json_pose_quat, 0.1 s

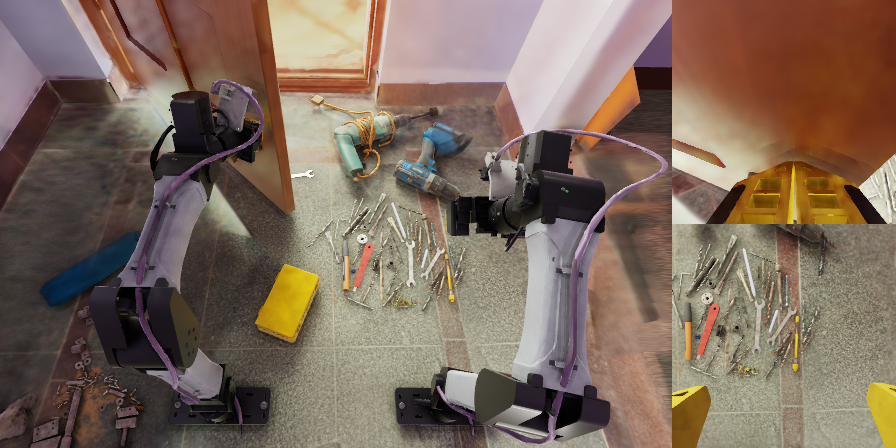R 273 -271 301, 44 1 -90, 1 -100 -1, 94. L 487 166 325, 83 -40 -39, -43 -90 1, 0. Camera -93 8 873, 53 -1 -85, 0 -100 2
{"right": {"position": [0.273, -0.271, 0.301], "rotation": [0.005, -0.974, -0.006, -0.224], "gripper": 0.094}, "left": {"position": [0.487, 0.166, 0.325], "rotation": [0.125, 0.814, -0.180, 0.539], "gripper": 0.000}}

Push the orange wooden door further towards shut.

{"left": {"position": [0.506, 0.153, 0.335], "rotation": [0.123, 0.806, -0.176, 0.551]}}
